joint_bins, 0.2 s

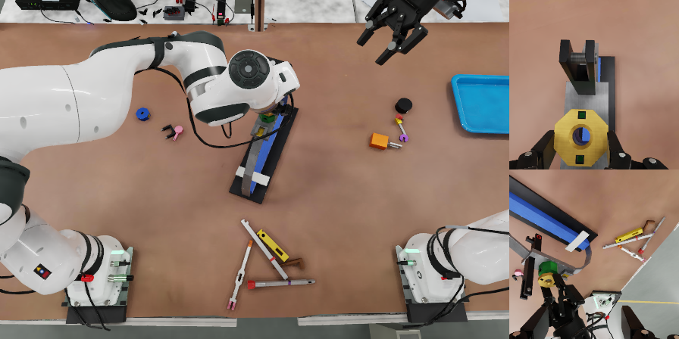R joints 25 -4 -10 -99 37 82 88, 409 -232 496, -37 52 -77, -90 -39 17, 69. L joints -38 8 -21 -115 25 138 -53, 389 -6 293, 36 -14 -92, -35 -94 0, 51. Camera -88 36 1046, 36 0 -93, -1 -100 0

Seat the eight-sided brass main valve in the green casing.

128 128 128 128 128 128 128 203 128 129 128 127 130 130 126 31
